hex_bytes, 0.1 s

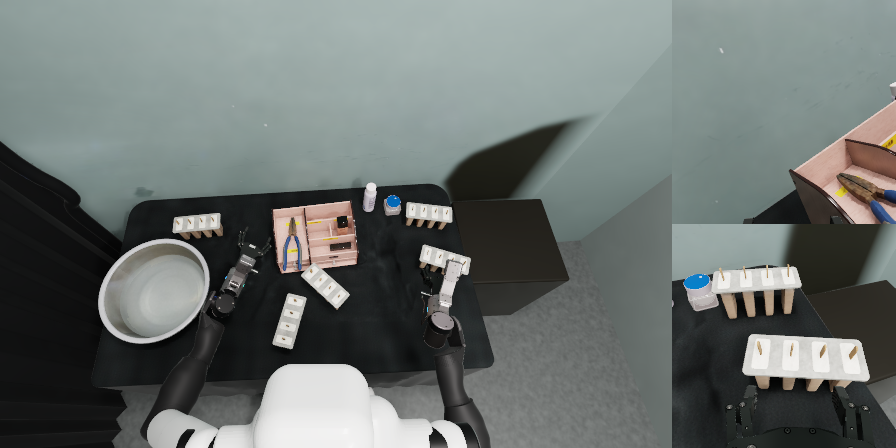R 326 1086 405, 25 52 82, 96 -2 -28, 72. L -261 1081 535, 29 8 95, 88 38 -30, 72. Camera 1227, 0 88 47, 100 0 0

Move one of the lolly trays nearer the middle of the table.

7EE8207FA7F07F081D000800800800800800800000
